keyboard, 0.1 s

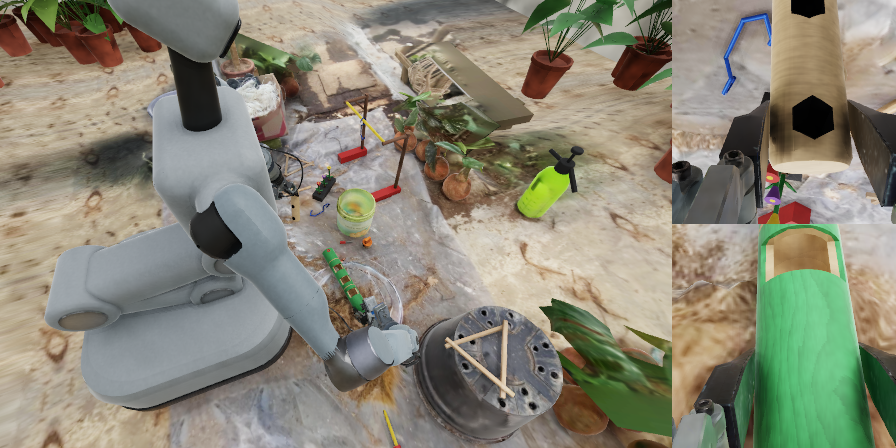R 93 1121 436, -34 68 65, 88 -1 47, 52. L -191 998 907, 32 91 25, -87 18 46, 38. Camera 1149, 0 80 60, 100 0 0

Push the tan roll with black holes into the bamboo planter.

R> x41 L> d7 f6 s6 k6 q4 x38
